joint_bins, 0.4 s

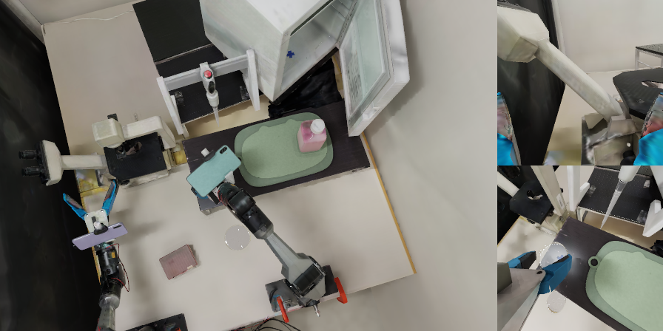R joints 25 98 -103 0 64 138, 429 -74 210, 51 23 -83, 41 -91 -1, 86. L joints 2 90 -34 3 -53 143, 522 294 218, 100 2 1, 2 -99 -12, 142. Camera 172 -140 1534, 20 -6 -98, -30 -96 0

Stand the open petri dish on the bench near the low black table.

155 138 115 119 131 143 143 128 128 128 128 128 128 255
